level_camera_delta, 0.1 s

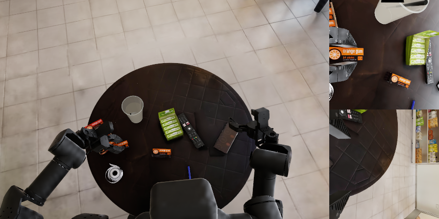R 328 1035 480, -27 59 76, 94 2 33, 108. L -242 1129 361, 46 87 17, 36 -1 -93, 33. Camera 1210, -2 90 44, 100 2 0

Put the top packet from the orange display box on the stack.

L567494493501519499467
